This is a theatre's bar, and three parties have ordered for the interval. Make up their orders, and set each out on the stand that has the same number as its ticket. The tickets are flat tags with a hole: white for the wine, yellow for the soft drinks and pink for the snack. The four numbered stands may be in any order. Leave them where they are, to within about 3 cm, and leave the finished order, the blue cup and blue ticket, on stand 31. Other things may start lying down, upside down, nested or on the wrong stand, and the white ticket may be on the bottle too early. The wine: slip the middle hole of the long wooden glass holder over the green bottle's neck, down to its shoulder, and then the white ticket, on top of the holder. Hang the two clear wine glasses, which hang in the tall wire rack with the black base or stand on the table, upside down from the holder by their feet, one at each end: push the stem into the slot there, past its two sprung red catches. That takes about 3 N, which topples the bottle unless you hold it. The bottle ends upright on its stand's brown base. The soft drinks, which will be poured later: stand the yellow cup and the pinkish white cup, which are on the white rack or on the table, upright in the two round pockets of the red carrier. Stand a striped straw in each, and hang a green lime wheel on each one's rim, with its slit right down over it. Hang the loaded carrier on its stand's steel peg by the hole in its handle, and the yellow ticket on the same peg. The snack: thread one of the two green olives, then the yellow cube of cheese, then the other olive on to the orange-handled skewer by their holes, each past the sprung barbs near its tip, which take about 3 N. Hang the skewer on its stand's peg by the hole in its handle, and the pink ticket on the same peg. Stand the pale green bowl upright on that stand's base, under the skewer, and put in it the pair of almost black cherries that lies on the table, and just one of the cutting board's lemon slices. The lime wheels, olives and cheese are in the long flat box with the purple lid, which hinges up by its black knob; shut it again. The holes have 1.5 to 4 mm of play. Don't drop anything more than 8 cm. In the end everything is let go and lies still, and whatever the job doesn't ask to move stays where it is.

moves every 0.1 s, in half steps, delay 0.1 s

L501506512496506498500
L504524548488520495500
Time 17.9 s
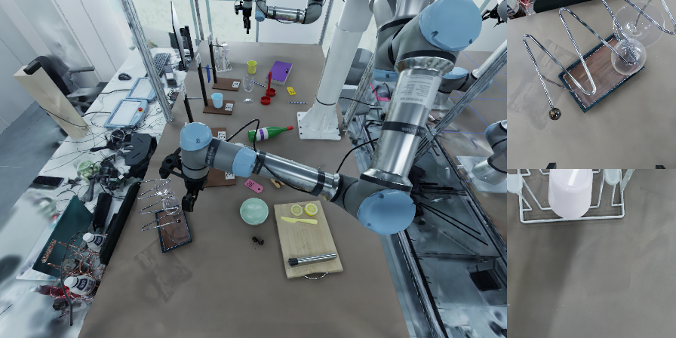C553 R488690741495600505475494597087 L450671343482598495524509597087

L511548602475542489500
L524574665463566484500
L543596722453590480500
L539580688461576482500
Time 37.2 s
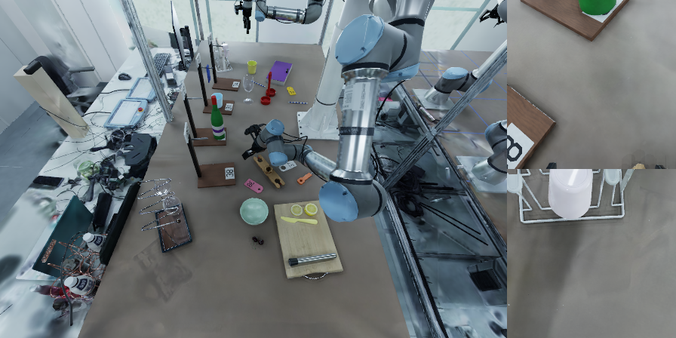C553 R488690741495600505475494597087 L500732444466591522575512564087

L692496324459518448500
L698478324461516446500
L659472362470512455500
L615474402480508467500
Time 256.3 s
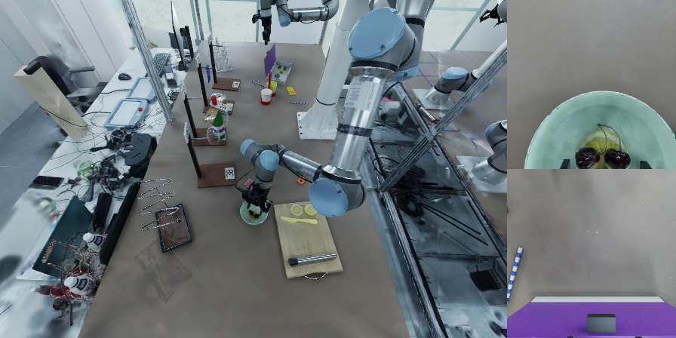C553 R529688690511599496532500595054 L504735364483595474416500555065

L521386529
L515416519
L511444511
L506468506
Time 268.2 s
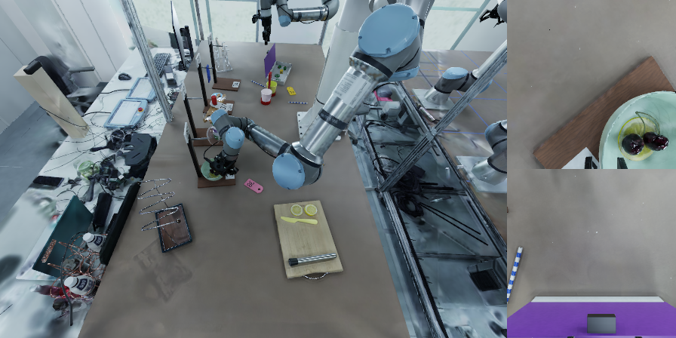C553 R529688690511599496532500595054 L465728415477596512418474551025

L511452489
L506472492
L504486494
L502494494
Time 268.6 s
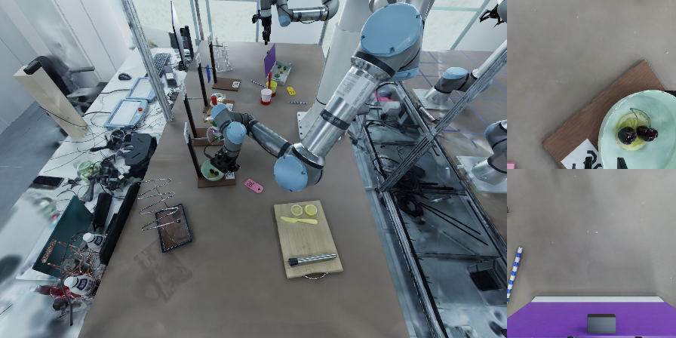C553 R529688690511599496532500595054 L466721414477596512418474551025

L500496494
L500498496
hold
hold
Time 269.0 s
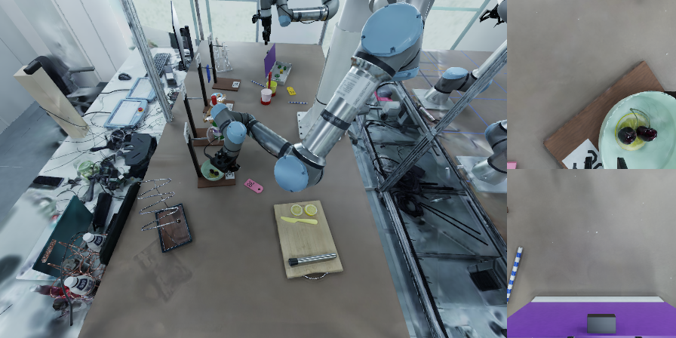C553 R529688690511599496532500595054 L467720414477596512418474551025

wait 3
R506504498504494498500
R519516487514474491500
R541528474527444485500
R562536461541408476500
R578536450552378467500
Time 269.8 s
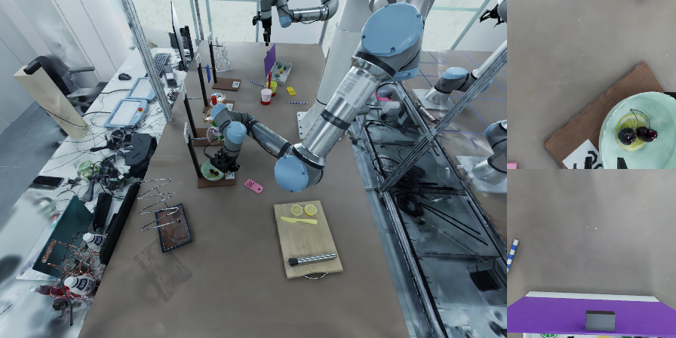C553 R531690689514599503523494597054 L467720414477596512418474551025

R583524446558354459500
R579508442558342455500
R567492443554342455500
R551482445546358460500
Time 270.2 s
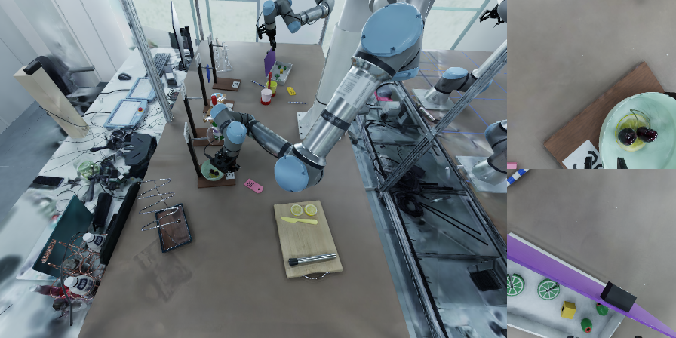C553 R541694682519592535466472590054 L466721414477596512418474551025

R534478454534390468500
R520482467523426479500
R511488479513456487500
R505494488508478494500
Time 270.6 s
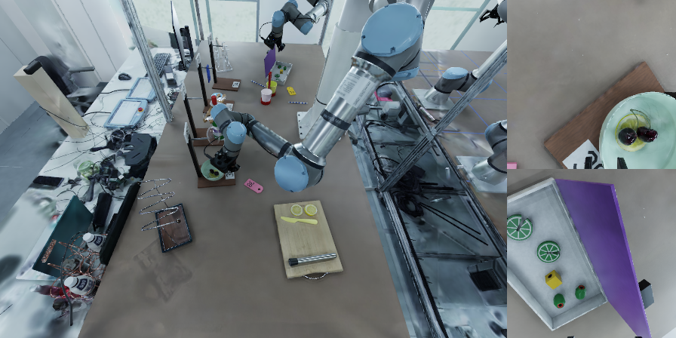C553 R546692677508582556424468557054 L467721414477596512418474551025

R502496494504488496500
R500498496
hold
R500506500502494498500
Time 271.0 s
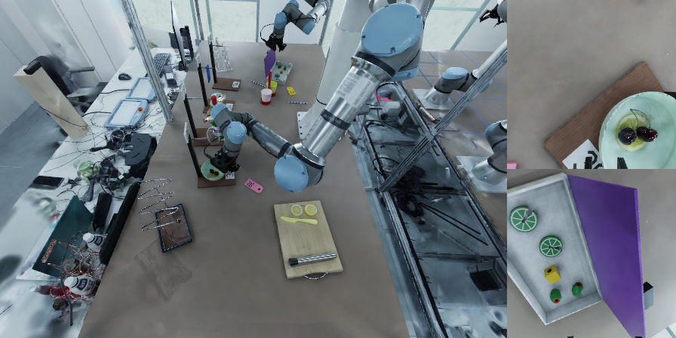C553 R546691676506581559419469550054 L466721414477596512418474551025

R500526504506478494500
R502556508511454487500
R507588512519428479500
R510618509527400473500
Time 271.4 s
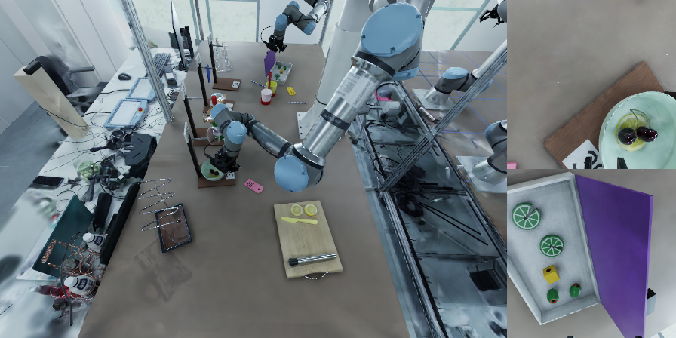C553 R546695676501579562413471539054 L466721414477596512418474551025

R518638503530378466500
R526648495532364464500
R535648482530356464500
R543638474526358467500
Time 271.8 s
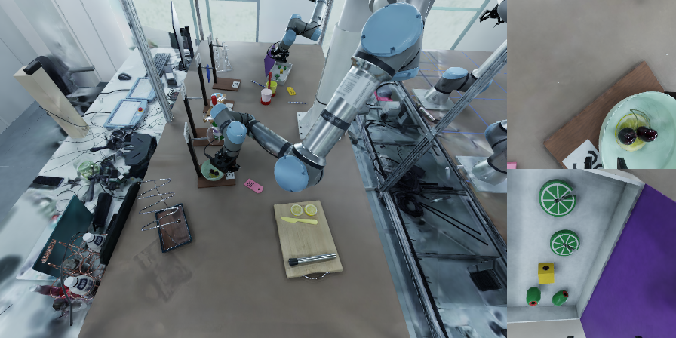C553 R548709676481573566402480494054 L466721414477596512418474551025

R546620468523368471500
R544598468517386477500
R537570474513414483500
R525544485507444490500
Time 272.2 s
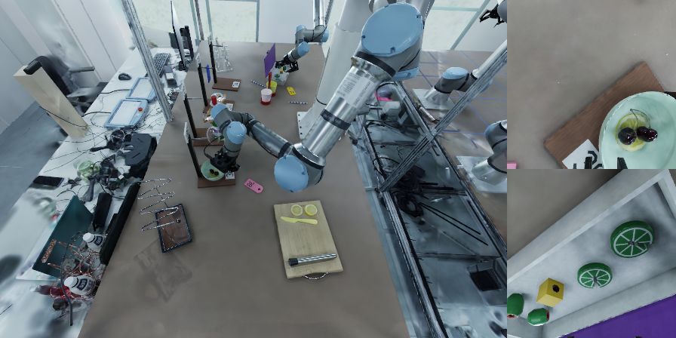C553 R553724672456570555419495441054 L466721414477596512418474551025

R516526493504468494500
R508514500502484498500
R504508504502494498500
R502504506
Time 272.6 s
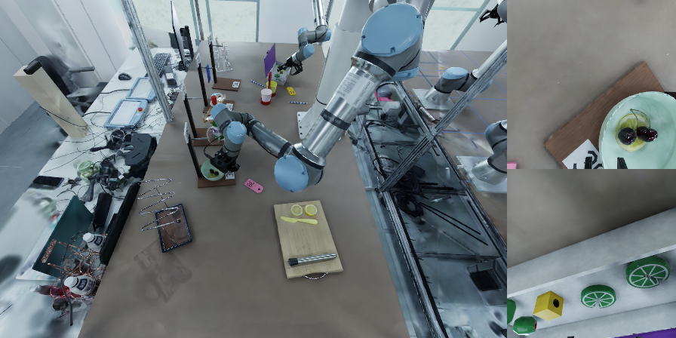C553 R555728670448571548431499427054 L467721414477596512418474551025

R500502506
R500500506
R500500506
R498500504
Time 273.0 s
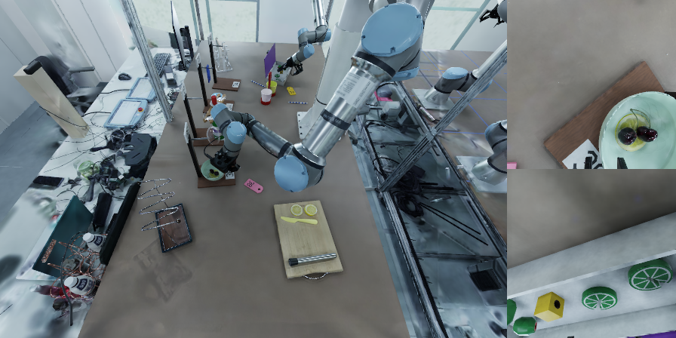C553 R556729670448571548432500427054 L467721414477596512418474551025

hold
hold
hold
hold
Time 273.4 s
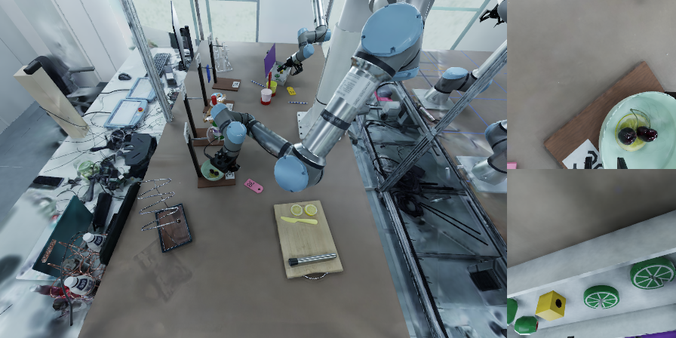C553 R555729671449571548432500427054 L467721414477596512418474551025

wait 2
R500512500500504500500
R496524502500508500500
R494532504500510500500
R492538506500512500500
R490540508500512500500
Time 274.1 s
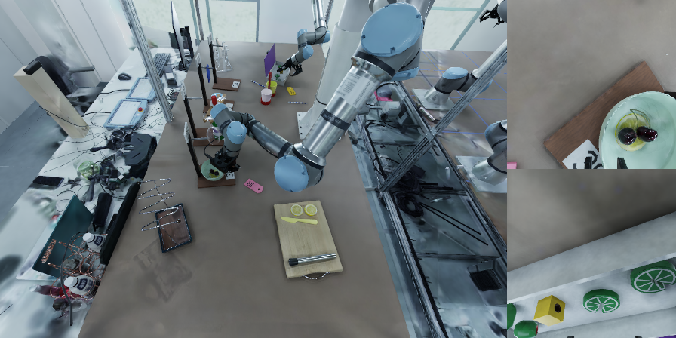C553 R555731671450571550430500429054 L467721414477596512418474551025

R489542511500512500500
R489544513500512500500
R489542511500512500500
R487540515500508500500
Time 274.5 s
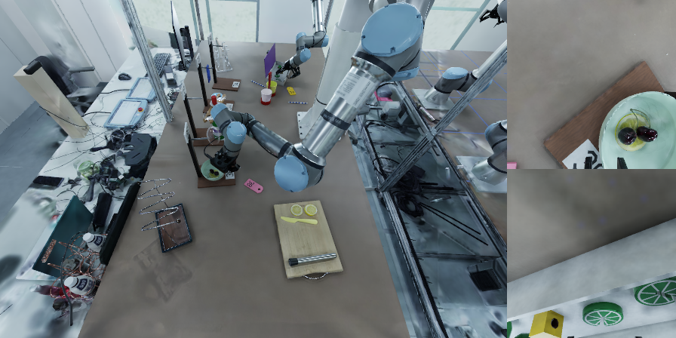C553 R554736672452571552426500432054 L467721414477596512418474551025

R483538517
R481534519
R485526515
R491516510
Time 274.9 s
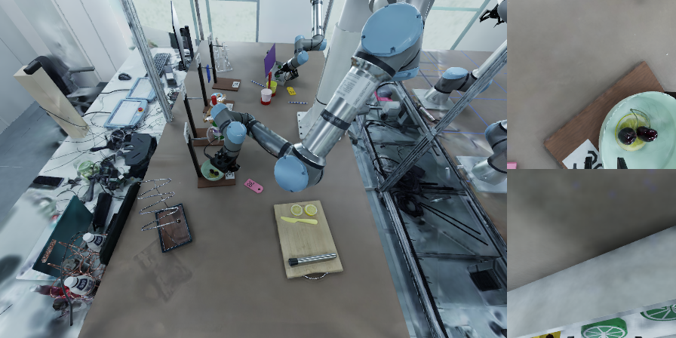C553 R552740674454571554424500434054 L467721414477596512418474551025

R494510506500500500460
R498504502500500500460
R500502502500500500460
hold
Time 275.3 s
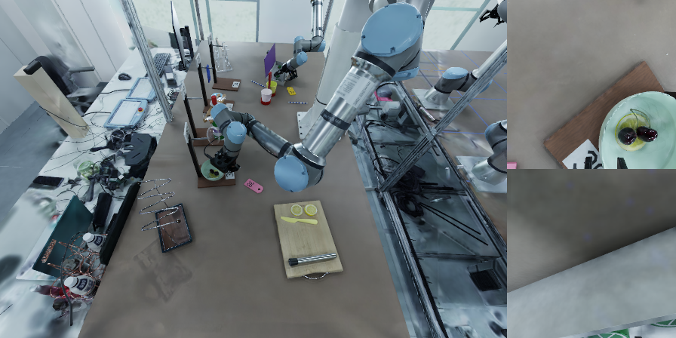C553 R551742675454571554424500435048 L467721414477596512418474551025

R500502500498500500460
R500502500498500500460
R500502500498500500460
hold
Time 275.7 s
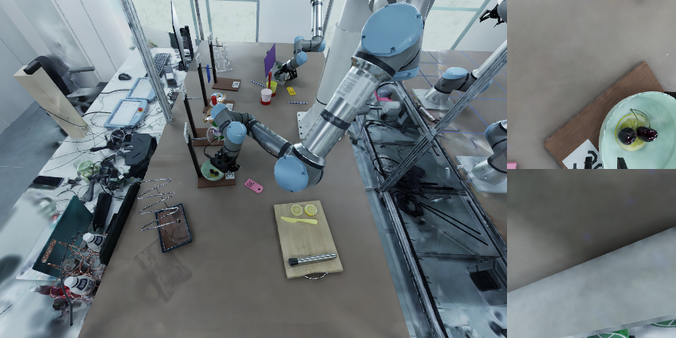C553 R551742675454571553424500435043 L467721414477596512418474551025

hold
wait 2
R502476500
R502450498
R509410490
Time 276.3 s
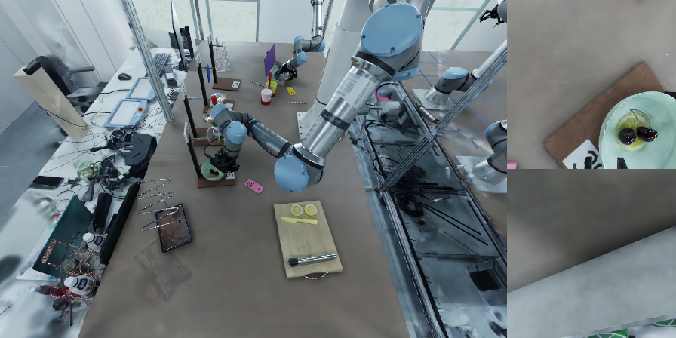C553 R551741675454571553424500435043 L467721414477596512418474551025

R515376483
R523352475
R527338471
R527350471
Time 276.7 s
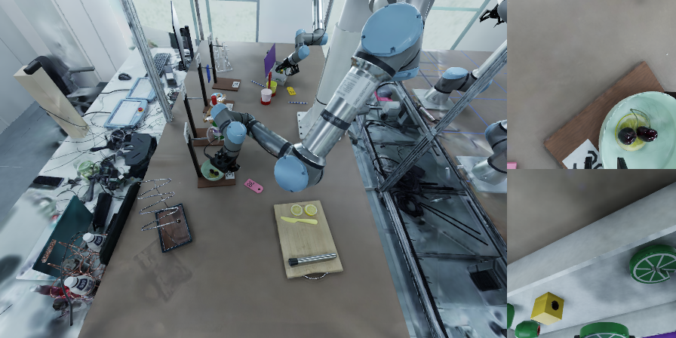C553 R552729674454571553424500435043 L467721414477596512418474551025

R523366473
R517404481
R509438488
R506466494
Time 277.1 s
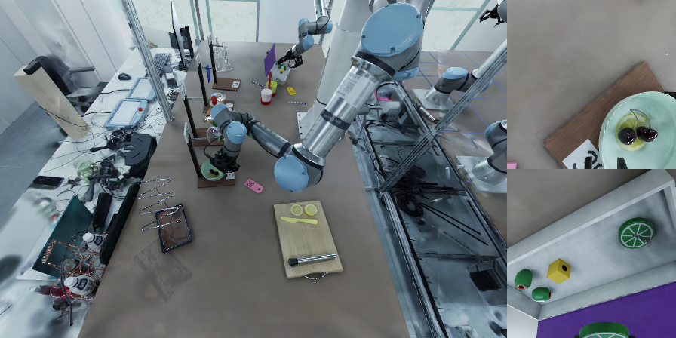C553 R555713670454571553424500435043 L467721414477596512418474551025

R502482498
R502490498
R500494500
hold
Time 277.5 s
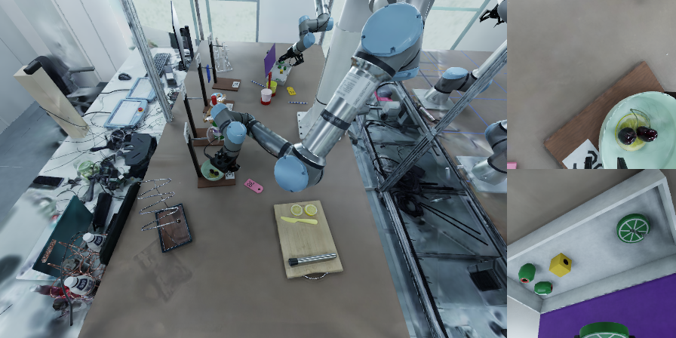C553 R556710670454571553424500435043 L467721414477596512418474551025

hold
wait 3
R500502496500502502490
R501502488496504504490
R503502472492510508490
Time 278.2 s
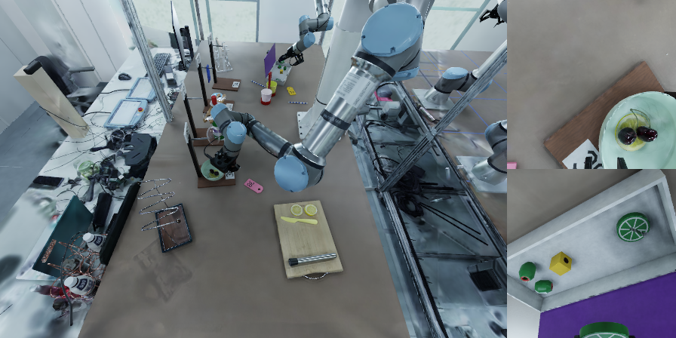C553 R556709670454571553424500435043 L467721414477596512418474551025

R504502454485514515490
R505500434477522521490
R506498418471526527490
R509496403464532532490
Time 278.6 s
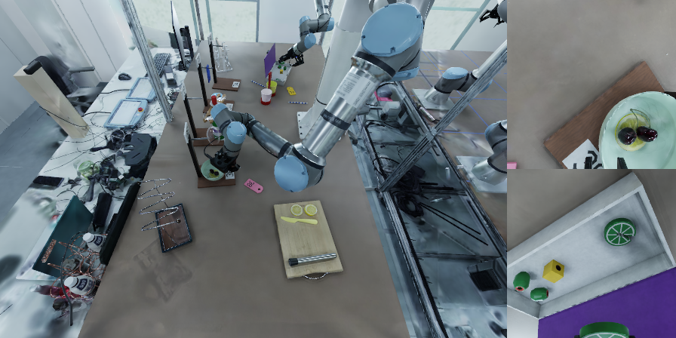C553 R556709665453571552421492439043 L467721414477596512418474551025

R511492391460538534490
R512488381454542536490
R514484375450544539490
R516480373448546539490
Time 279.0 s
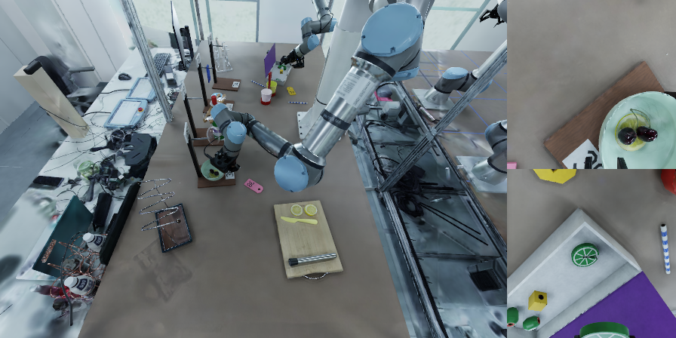C553 R557709653450572548416472454043 L467721414477596512418474551025

R518476373446548539490
R518472375444550537490
R518468379444550537490
R518466385446548533490
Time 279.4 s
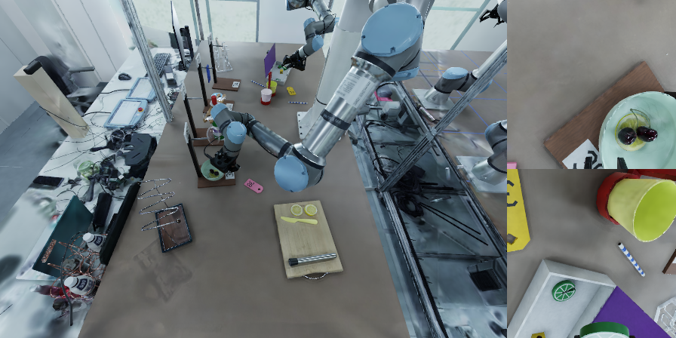C553 R559706638447574542416450480043 L467721414477596512418474551025

R517464393447546531490
R517466403451542526490
R516468415455538524490
R513470429461534520490
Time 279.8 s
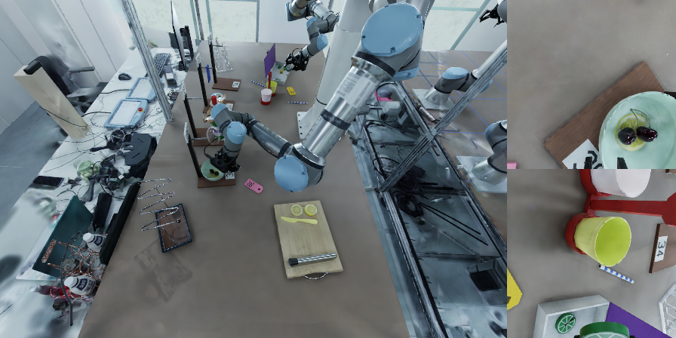C553 R561702625444575536422438508043 L467721414477596512418474551025

R511476443469528516490
R508482458477520511490
R505488472484512507490
R503494484490508504490
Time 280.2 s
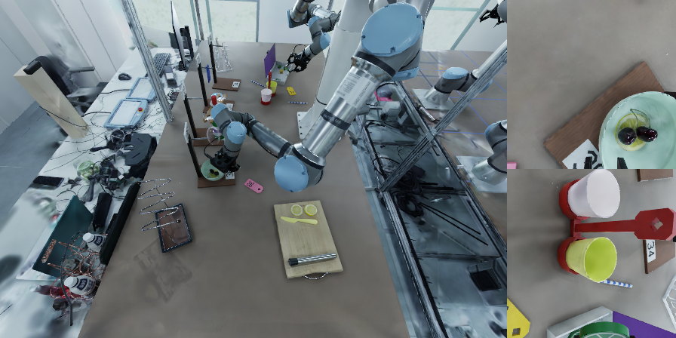C553 R562699618443576532429435526043 L467721414477596512418474551025

R502496490496504502490
R502498494
R500498496
hold
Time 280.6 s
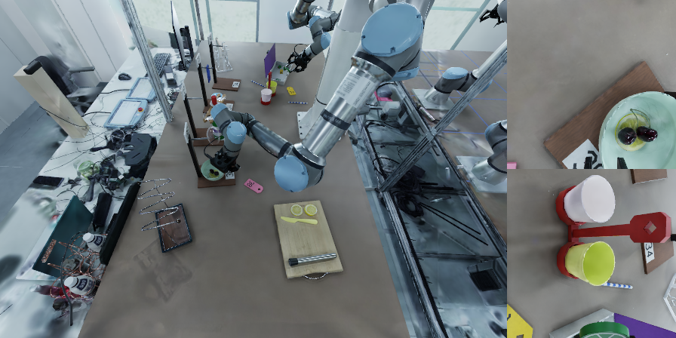C553 R563698617443576532430435529043 L467721414477596512418474551025

hold
hold
R496508492494506502490
R484526467478520509490
R465550432457540520490
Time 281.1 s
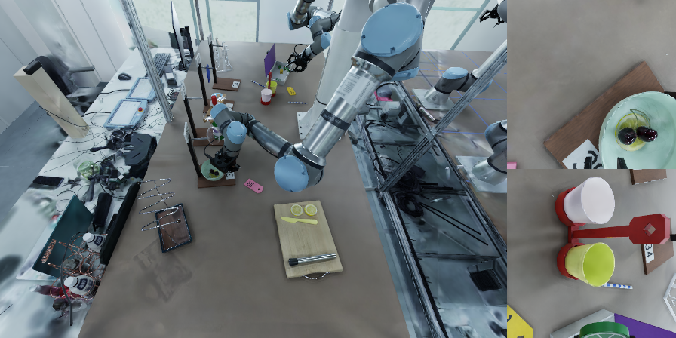C553 R562698616443576531431435531043 L467721414477596512418474551025

R435574391431562531490
R399588357410582540490
R364592334392596547490
R335582326384600552490
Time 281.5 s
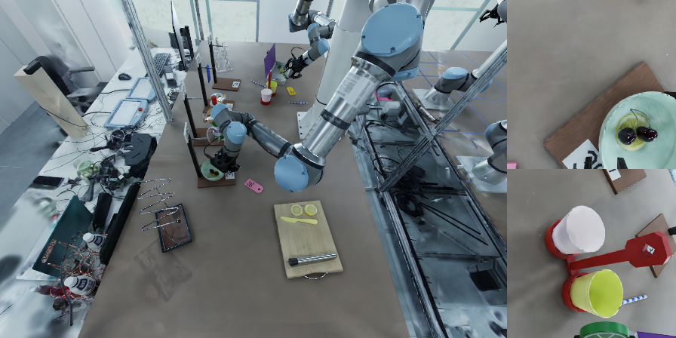C553 R556706604441576526448440561043 L467721414477596512418474551025

R320566335384596550490
R325544358396584545490
R355528393420564534490
R398514431447542523490
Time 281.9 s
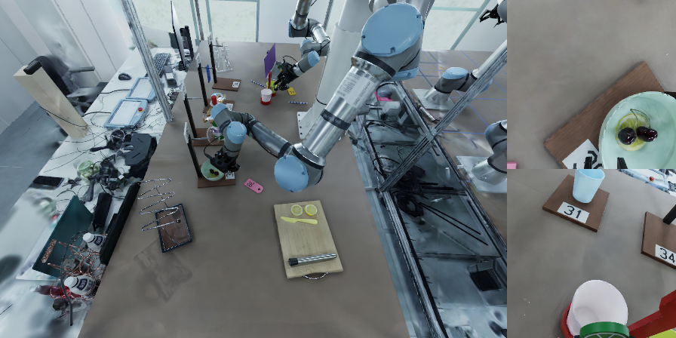C553 R536715584434573515490471595043 L467721414477596512418474551025

R438508461469524514490
R467504482484512507490
R484504493492506504490
R492502498
